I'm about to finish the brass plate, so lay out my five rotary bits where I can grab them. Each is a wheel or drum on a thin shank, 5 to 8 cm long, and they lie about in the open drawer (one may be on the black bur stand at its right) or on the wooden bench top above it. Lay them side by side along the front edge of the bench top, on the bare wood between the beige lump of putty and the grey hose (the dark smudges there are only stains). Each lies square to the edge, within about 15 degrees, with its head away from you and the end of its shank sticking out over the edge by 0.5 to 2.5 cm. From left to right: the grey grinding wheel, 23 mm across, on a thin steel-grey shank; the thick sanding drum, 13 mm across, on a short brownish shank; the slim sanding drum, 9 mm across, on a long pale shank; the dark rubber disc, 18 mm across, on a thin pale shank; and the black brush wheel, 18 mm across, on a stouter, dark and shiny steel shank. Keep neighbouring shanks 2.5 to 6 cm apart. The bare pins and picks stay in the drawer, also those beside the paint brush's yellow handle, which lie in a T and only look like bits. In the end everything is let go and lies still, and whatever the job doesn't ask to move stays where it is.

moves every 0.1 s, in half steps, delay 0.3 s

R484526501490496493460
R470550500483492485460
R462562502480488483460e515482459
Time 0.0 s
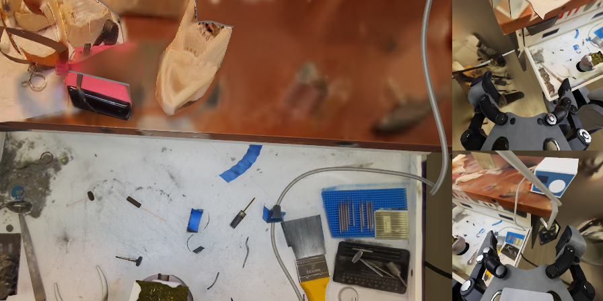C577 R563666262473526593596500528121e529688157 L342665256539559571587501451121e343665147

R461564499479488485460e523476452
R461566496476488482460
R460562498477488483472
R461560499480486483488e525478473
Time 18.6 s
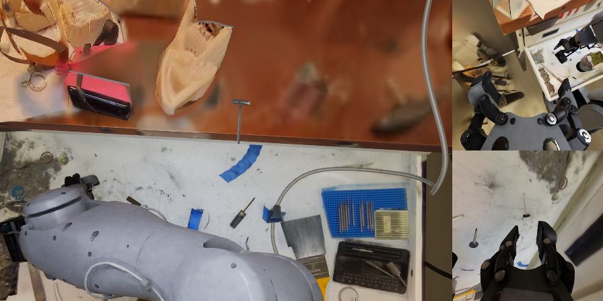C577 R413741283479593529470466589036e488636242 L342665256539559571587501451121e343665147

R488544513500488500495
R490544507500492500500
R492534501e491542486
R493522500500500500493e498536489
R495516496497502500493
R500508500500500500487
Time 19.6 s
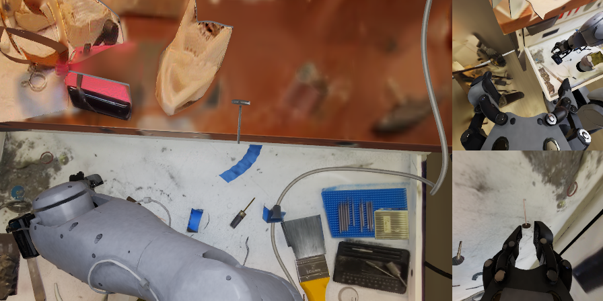C577 R411750286477593528466466587020e485645239 L342665256539559571587501451121e343665147

R498502496499500502488
R501500498500500500488
R502490501
R500482500
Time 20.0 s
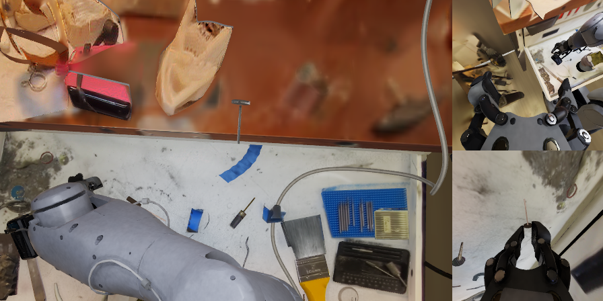C577 R410750285477593528466466588014e485646239 L342665256539559571587501451121e343665147

R499458502
R499438502
R498454506e523490509
R498480506e514506501
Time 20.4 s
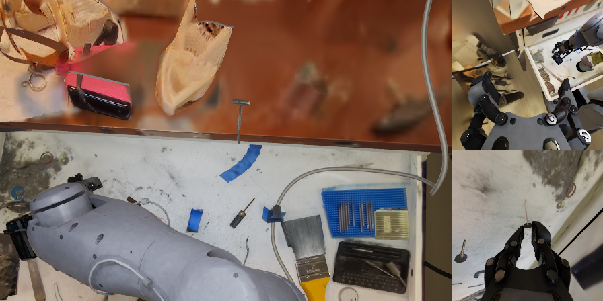C577 R411748285478594527466466588014e486645240 L342665256539559571587501451121e343665147

hold
hold
hold
hold
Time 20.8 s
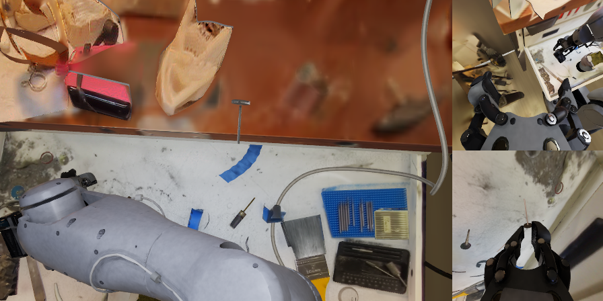C577 R411741285477593528466466588014e489642241 L342665256539559571587501451121e343665147

hold
hold
R500514500
R500524500
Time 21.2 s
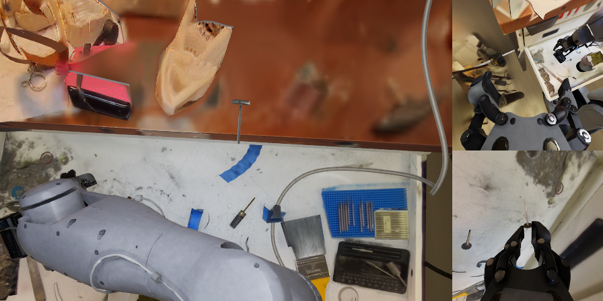C577 R411741285477593528466466588014e489643241 L342665256539559571587501451121e343665147

R500526500
R496520499
R497516500
R496514499e499524492
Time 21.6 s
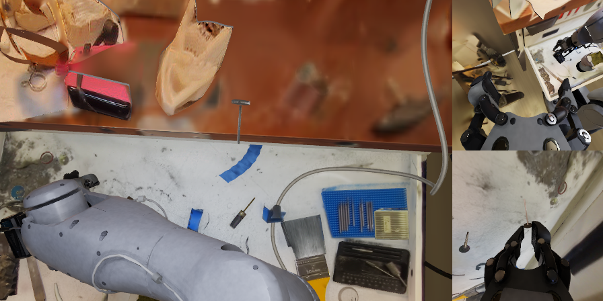C577 R411744285477593528466466588014e489644240 L342665256539559571587501451121e343665147

R497514500e502526491
R500516497
R502512501
R500508503
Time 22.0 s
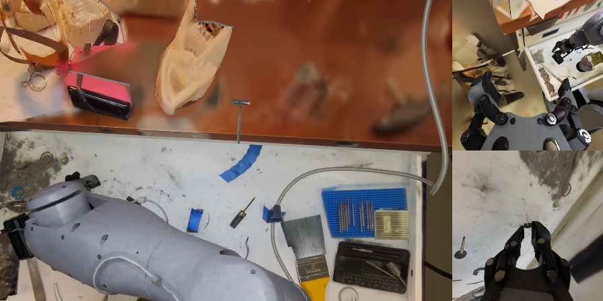C577 R410747285477593528465465587014e488647239 L342665256539559571587501451121e343665147

R499504502500500500514
R498502499500498500514
R496500499500498500512
hold
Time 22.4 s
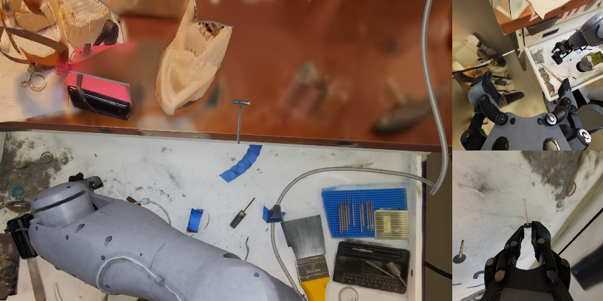C577 R411750285478593528466466588014e488649238 L342665256539559571587501451121e343665147

hold
hold
hold
hold
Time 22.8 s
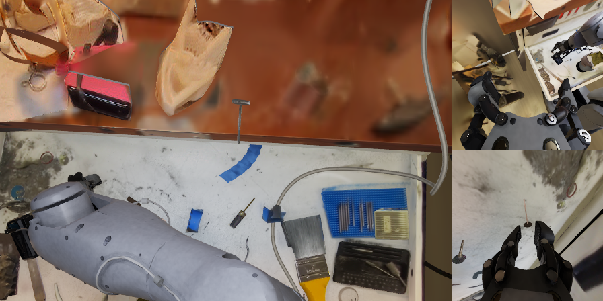C577 R411750285478593528465466587026e487650238 L342665256539559571587501451121e343665147

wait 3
R500502500
R499504502
R499506502
R496506502
R499506502
R502506504e504516495
R505508504e506516495
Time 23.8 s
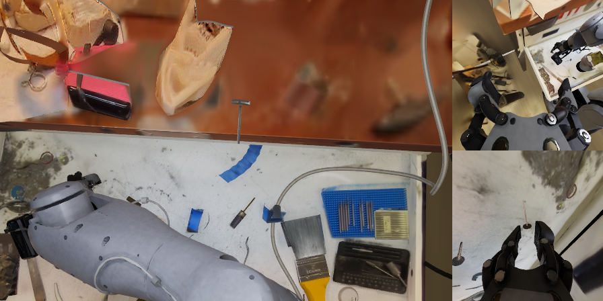C577 R410750286477593528465466587026e487650238 L342665256539559571587501451121e343665147

R508510503
R508508506
R500500500
R500500500
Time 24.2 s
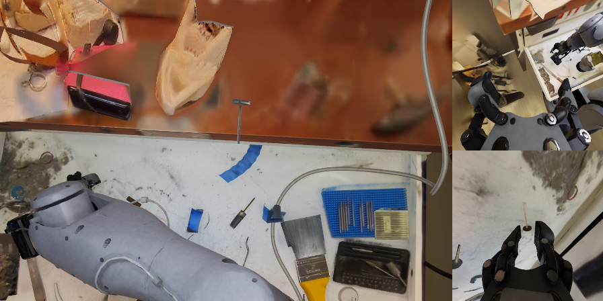C577 R410751286477593528465466587027e486652237 L342665256539559571587501451121e343665147

hold
hold
hold
R500498500
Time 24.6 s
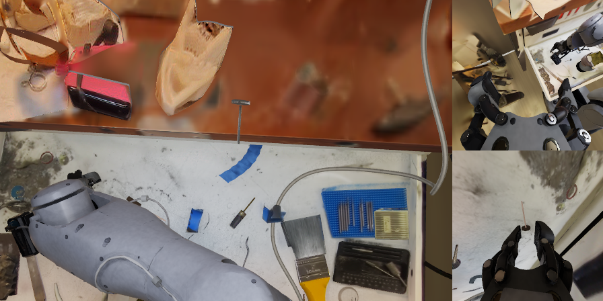C577 R410751287477593528465466587027e486652237 L342665256539559571587501451121e343665147

R500498500499500502489
R500500500499500502489
R502500501502500501493
hold
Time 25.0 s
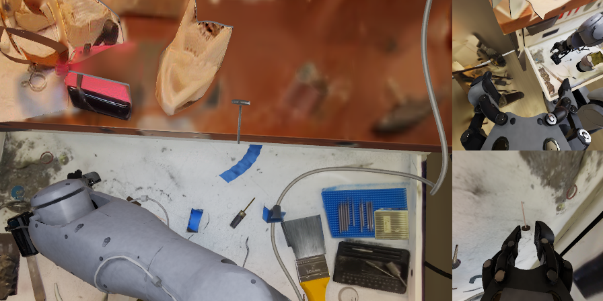C577 R410751287477593527465466587025e486652237 L342665256539559571587501451121e343665147

hold
hold
hold
R502498501500500500484
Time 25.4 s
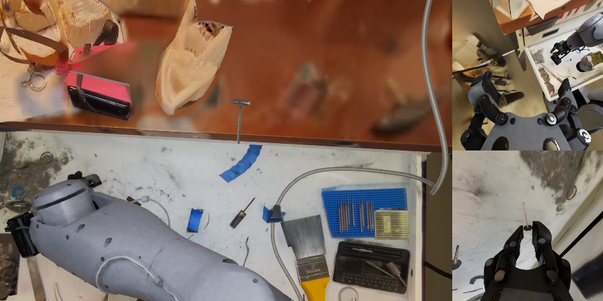C577 R410751286476593528465465587017e486652237 L342665256539559571587501451121e343665147

R500498500500500500484
R500500500500500500486
R500500500500500500486
R500500500500500500486
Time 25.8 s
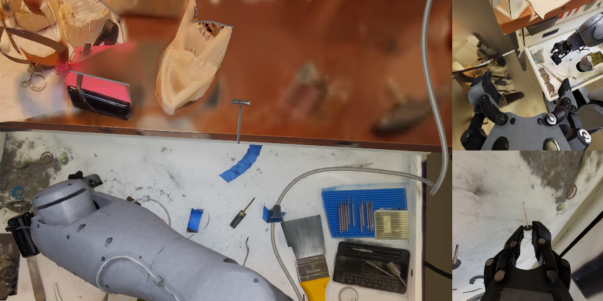C577 R410751286477593528465465587016e487652237 L342665256539559571587501451121e343665147

R498490499
R498482499
R499458502
R500440503
R499458504e521492508
R499484504e510506500
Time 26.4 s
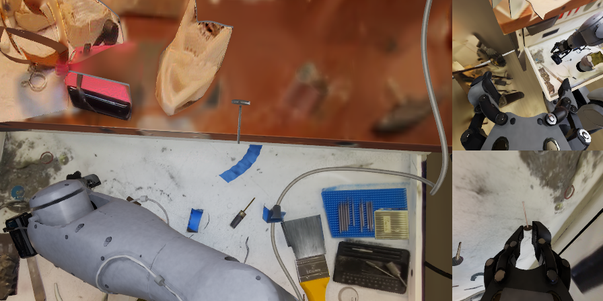C577 R410749286477593527465466587016e488651238 L342665256539559571587501451121e343665147

R501502496
R500502497
hold
hold
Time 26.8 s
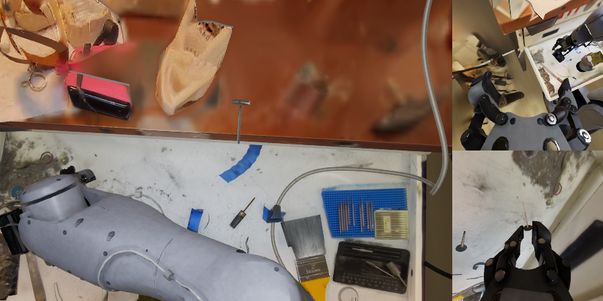C577 R410742287477593528465465587016e491649239 L342665256539559571587501451121e343665147

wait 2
R525484493504492501490
R548468486510486500490
R567460487513486499490
R567460487511484498490
R565460486510484500490
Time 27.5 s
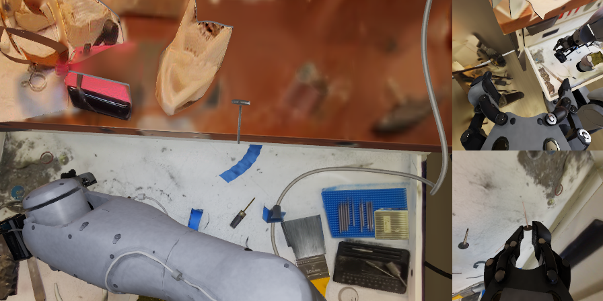C577 R412740285475592529462463585016e495648240 L342665256539559571587501451121e343665147

R565458486510486500490e587476497
R563458485510486500490e586478491
R563458485510486500490
R562456486507486500490
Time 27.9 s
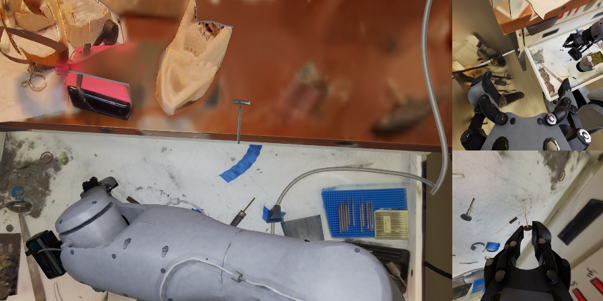C577 R424732282472590533453457577016e512641242 L342665256539559571587501451121e343665147

R562456486506484499490
R568448488507482498490
R575442486508482496490
R585432488508480496490e594458450
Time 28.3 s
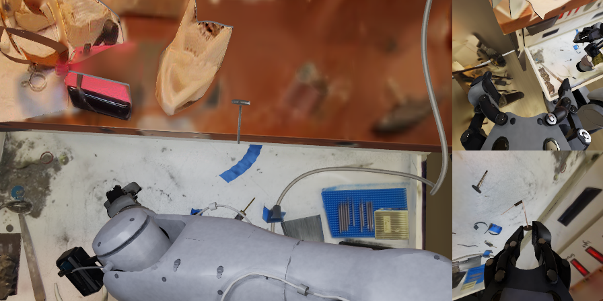C577 R436724279468588535445453569016e528636240 L342665256539559571587501451121e343665147

R594422487506478495490e599456436
R598416492504480495490
R594410494502478494490
R592408500500480490490
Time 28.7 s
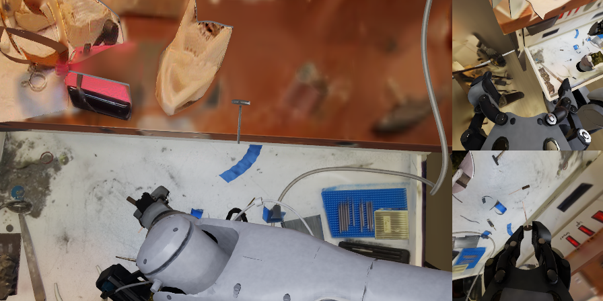C577 R451713275466588534433452557016e544627232 L342665256539559571587501451121e343665147

R589406504498482489490
R586404508498484489490
R585402513498484486490e523426445
R585406523496486485490e504414458
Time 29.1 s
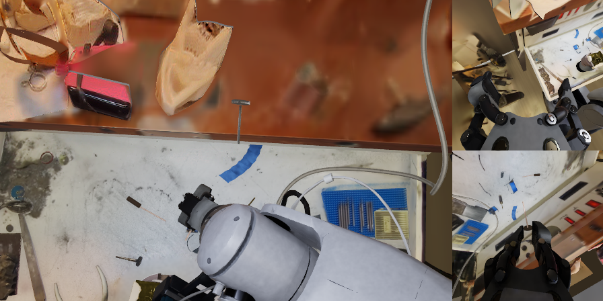C577 R470696272466590526421457545016e558616219 L342665256539559571587501451121e343665147

R587410534495488484490
R575430540495490486490
R560448544497492488490
R552462544495494486490e457430508
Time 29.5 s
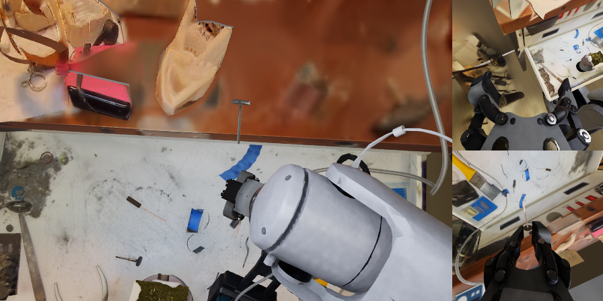C577 R487679274472594518412468535016e562602210 L342665256539559571587501451121e343665147

R551464545492494487490e447428515
R555470550492494484490
R554476555492492484490
R551490555489492485490
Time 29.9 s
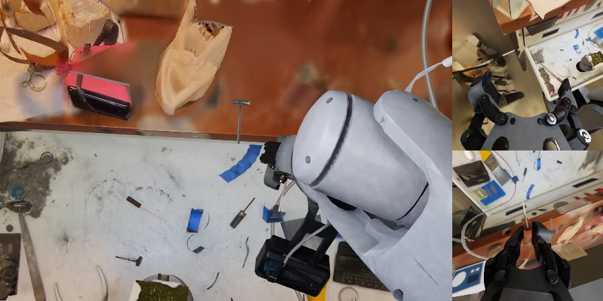C577 R499669281479597511408476531016e557591210 L342665256539559571587501451121e343665147

R547502554488494486490
R527506535493496490490
R518516526493496490490
R518524523490494490490
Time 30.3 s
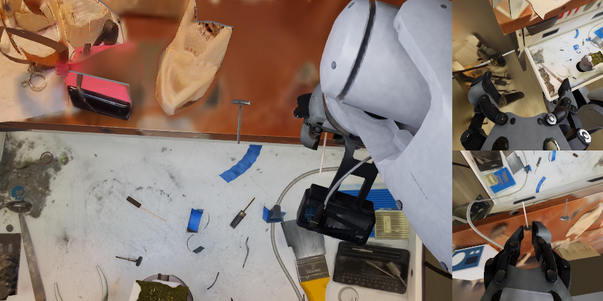C577 R510665291488599503404488527016e546584216 L342665256539559571587501451121e343665147

R518528523490494493490
R511520515494496495490e467504525
R504518508e476498512
R502518504
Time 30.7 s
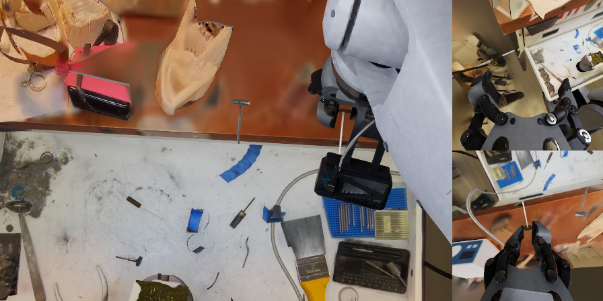C577 R514668297494600497403495524016e539586224 L342665256539559571587501451121e343665147

R500516500
R500516497
R500516497
R500516497
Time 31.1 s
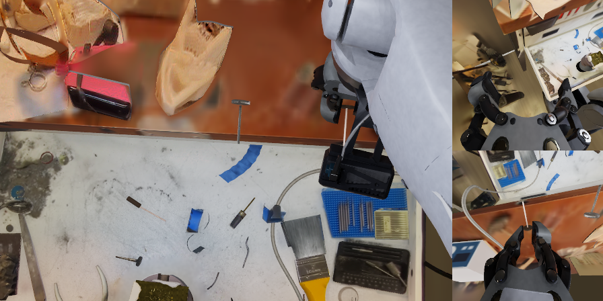C577 R516672299496600495403497523016e536587227 L342665256539559571587501451121e343665147

R500516497
R500512497e492496501
R498506499500500500514e492494501
R500502500500500497511
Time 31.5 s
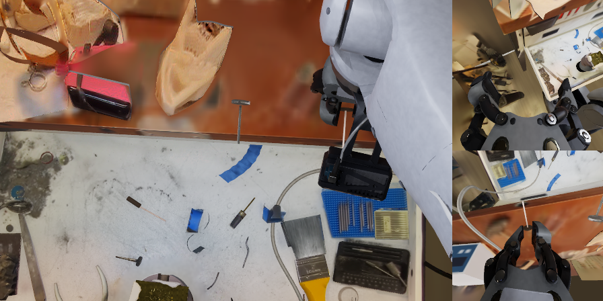C577 R516675299496600495403498523016e536587227 L342665256539559571587501451121e343665147

R500502497498500499509
hold
hold
hold
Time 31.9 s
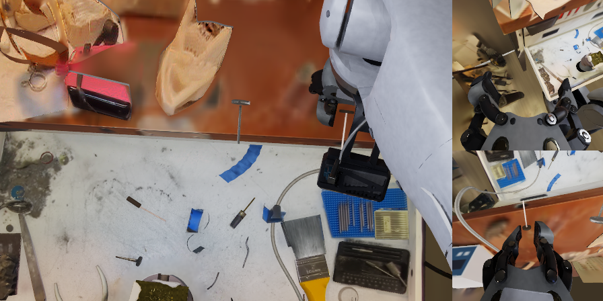C577 R515676299496600495403497523025e535587227 L342665256539559571587501451121e343665147

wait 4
R499486502
R499472502
R494448491503502502511
R489432475504504505511
R479456455504506508507
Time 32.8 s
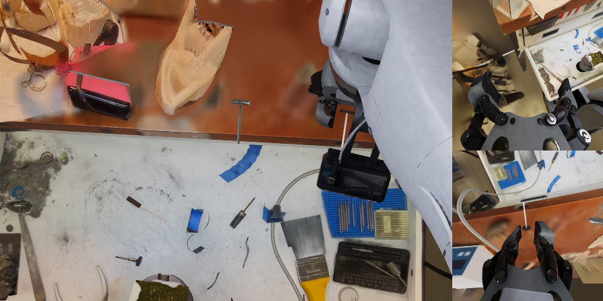C577 R515675298496600494403498523025e535586227 L342665256539559571587501451121e343665147

R471488444504506508500
R469510435503504510500
R467512436503504510500
R467516436501504508500
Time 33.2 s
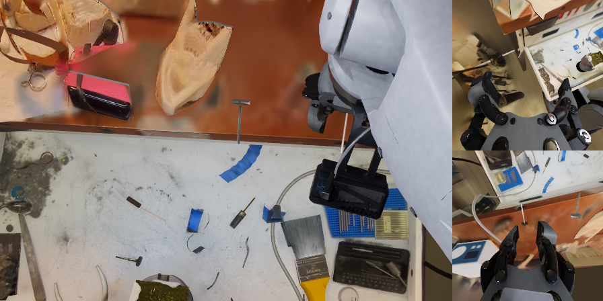C577 R512666292493600496404494526036e538581221 L342665256539559571587501451121e343665147

R467522441501504508500e526494467
R466534448500506507500e519500477
R473542453499506504500
R471552461500506507500
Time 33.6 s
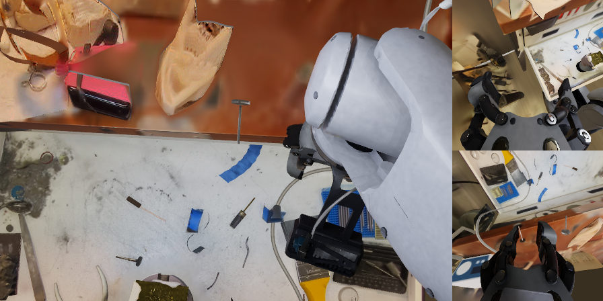C577 R505669280487599498405488530036e546580213 L342665256539559571587501451121e343665147

R469558467500506507500
R473564475498506506500e501514513
R474566481498506506500e493510520
R479568487500506503500
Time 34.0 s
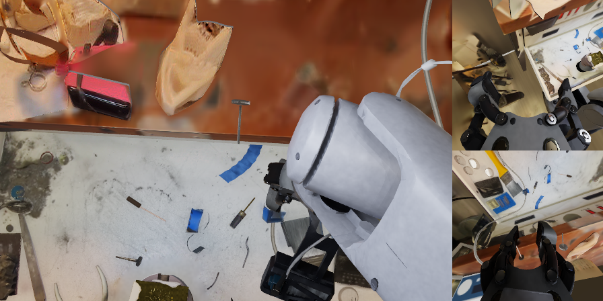C577 R499678272483599500407484534036e550582211 L342665256539559571587501451121e343665147

R477570488500506503500
R474570488499508504500
R474570491499508504500
R476568492499508504500e488530533
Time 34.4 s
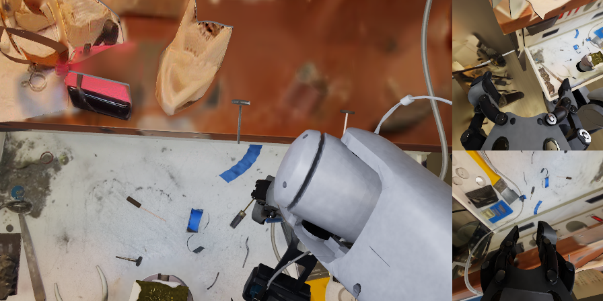C577 R494691270479598502410480539036e550586215 L342665256539559571587501451121e343665147

R475570494499508504500e485530534
R480570497499508502500
R480570497500508503500
R477570501500508503500
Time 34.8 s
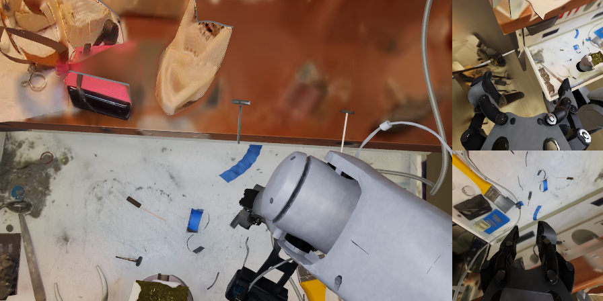C577 R489704269476597504413477544036e549593221 L342665256539559571587501451121e343665147

R477570498500508503500
R477570501500510503500
R477570501500510503500e493562522
R486544499e499544512
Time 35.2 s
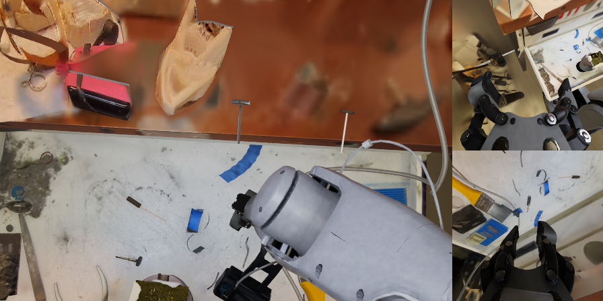C577 R485718270474596506417475549036e546602227 L342665256539559571587501451121e343665147

R487538498498506503500
R490538507500508503500
R489542505499506502500
R492524501
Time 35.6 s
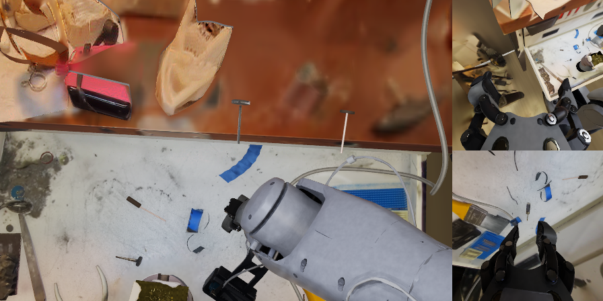C577 R481729270473596508420473554036e544611232 L342665256539559571587501451121e343665147

R492520504500504500500
R492520507
R494520505499504502500
R494516505
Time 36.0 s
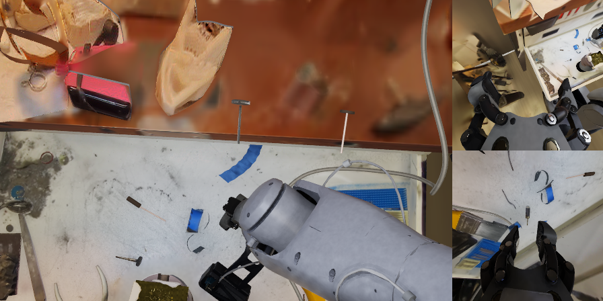C577 R479736271472596508422473557036e543616234 L342665256539559571587501451121e343665147

R495514504499504502500
R495514504
R496514505
R495512504500504500500
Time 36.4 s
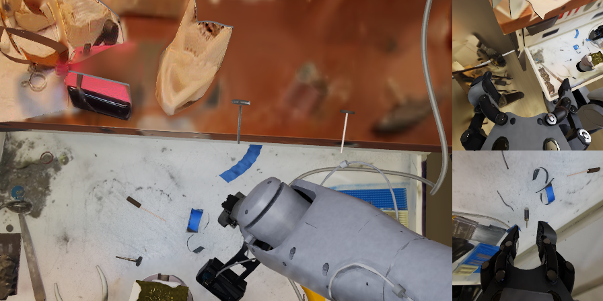C577 R478739272472596509424472559036e541619235 L342665256539559571587501451121e343665147

R496508502e503514500
R497504500
R502500501
hold
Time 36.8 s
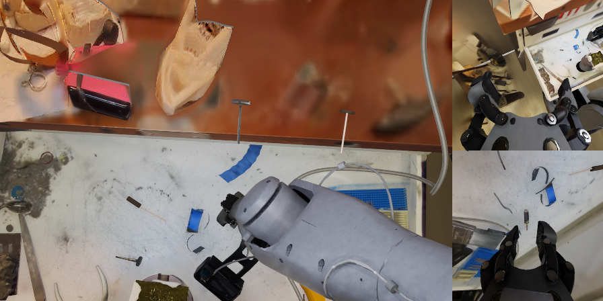C577 R477742272472596509425473561036e540621235 L342665256539559571587501451121e343665147

hold
hold
R498524506500498500490
R494548508500498500490
R492548501500498500493
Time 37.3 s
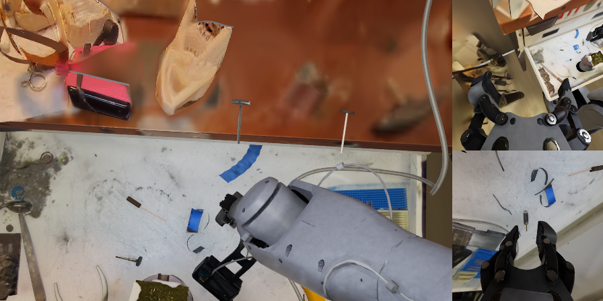C577 R477742272472596509426472561036e540623235 L342665256539559571587501451121e343665147

R494536495
R494522498499500502493
R496516499497500500493
R497508498500500500487
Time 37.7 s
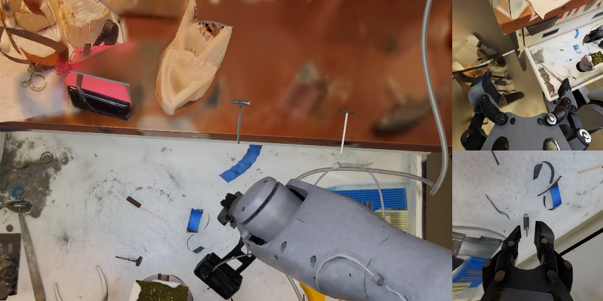C577 R477749274472595509425472560027e538627237 L342665256539559571587501451121e343665147

R497504498500500500490
R497502498500498500483
R500502497500500500488
R498502499500500500490
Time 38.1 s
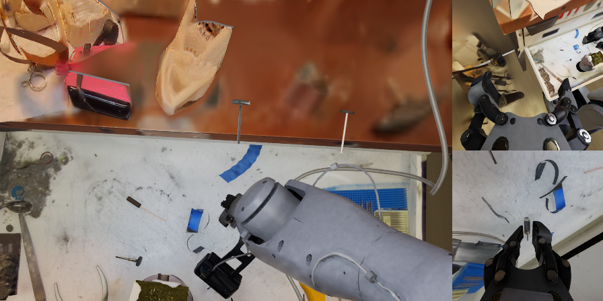C577 R476752274472595509425472560015e536629237 L342665256539559571587501451121e343665147

R498502499499500502490
R500500497499500502490
R500492497
R500484497
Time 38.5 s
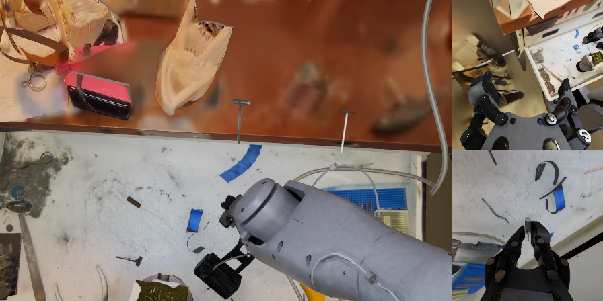C577 R476752274472595509425472560011e536629237 L342665256539559571587501451121e343665147

R500458503
R501438506
R500454507e521480488
R501480506e513498492
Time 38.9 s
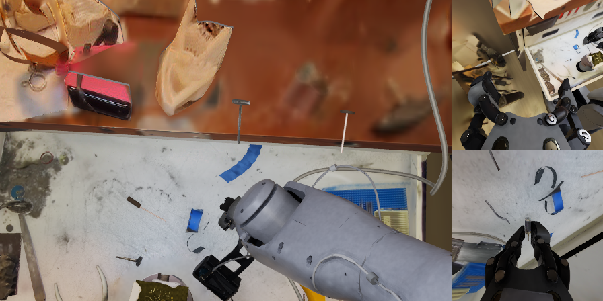C577 R476750273471595508425472560011e537628237 L342665256539559571587501451121e343665147

hold
hold
hold
R499484502500516503490
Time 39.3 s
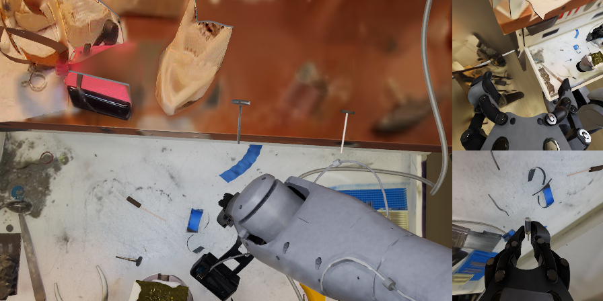C577 R476743274471595509425472560011e540624235 L342665256539559571587501451121e343665147

R497468500504532505490
R496456499504536508490
R494454498503536510490
R494454501504538508490
R496454499504538508490
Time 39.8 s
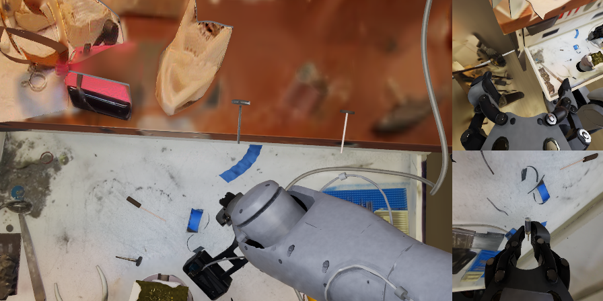C577 R476739274471595514436470570011e544624233 L342665256539559571587501451121e343665147

R496452499503536510490e533506472
R496452499502536507490e530508473
R495452496501538508490
R494452495501536508490
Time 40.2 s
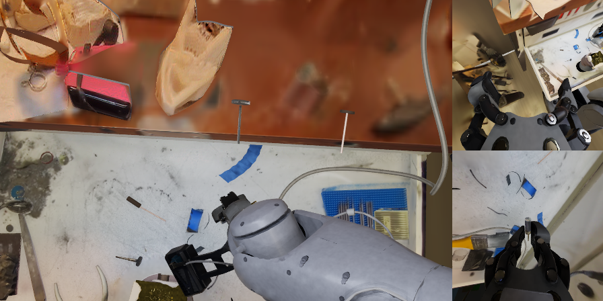C577 R475730274472593524459465584011e550623229 L342665256539559571587501451121e343665147

R497452498502538507490
R496448499502538507490
R495448496502536507490
R497448498502536507490
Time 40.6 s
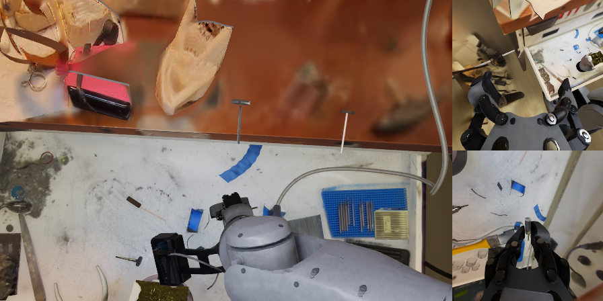C577 R475721273475591533485463592011e554623225 L342665256539559571587501451121e343665147

R497448498501536506490e504506495
R497448500501536506490e502508497
R497450498501538508490
R498450496500538507490
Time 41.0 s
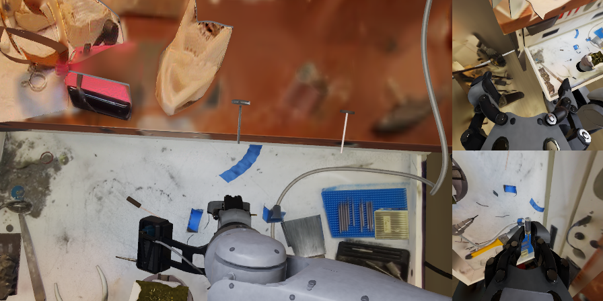C577 R475711273482590540513462592011e555623224 L342665256539559571587501451121e343665147

R498448499501536506490
R498444503502534504490
R499444502501534506490
R498444503501536506490
